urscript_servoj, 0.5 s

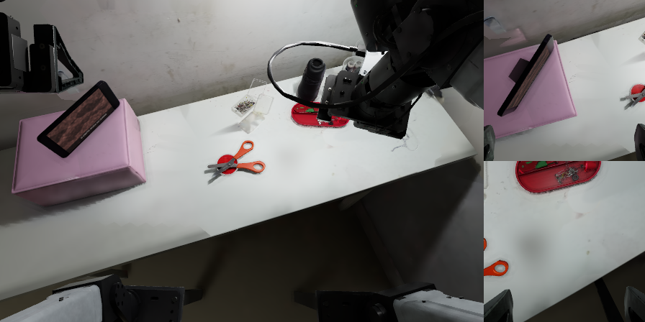R joints 15 84 78 -68 5 29, 303 -161 196, 29 -2 -96, -24 -97 -5, 76. L joints 13 77 99 -84 7 10, 276 272 324, 49 0 -87, 1 -100 1, 98. Camera 48 5 569, 42 3 -91, 2 -100 -2
servoj([0.2683, 1.4711, 1.3581, -1.1804, 0.0924, 0.5044]) # right
rq_move(57) # right
servoj([0.2282, 1.3374, 1.7204, -1.4575, 0.1155, 0.1804]) # left
rq_move(0) # left

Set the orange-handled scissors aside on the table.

servoj([0.4239, 1.7181, 1.4055, -1.1220, 0.1062, 0.8835]) # right
rq_move(87) # right
